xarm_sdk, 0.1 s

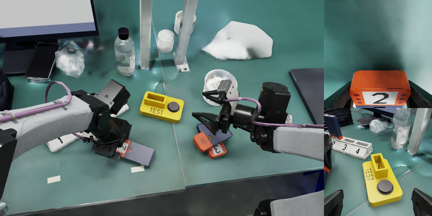R 328 -217 131, 57 78 -28, 81 -59 -1, 72. L 276 20 22, -4 -27 -96, 88 -47 10, 53. Camera -1 -1 707, 49 -15 -86, -16 -98 8
right.set_servo_cartesian([328.0, -217.1, 130.9, -178.5, -73.9, 52.3])
right.set_gripper_position(686)
left.set_servo_cartesian([276.5, 20.1, 21.8, 174.2, 14.9, 60.3])
left.set_gripper_position(500)

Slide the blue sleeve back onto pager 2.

right.set_servo_cartesian([328.0, -217.1, 131.0, -178.6, -73.8, 52.3])
right.set_gripper_position(687)
left.set_servo_cartesian([260.9, 27.8, 17.5, 179.4, 16.0, 62.7])
left.set_gripper_position(112)
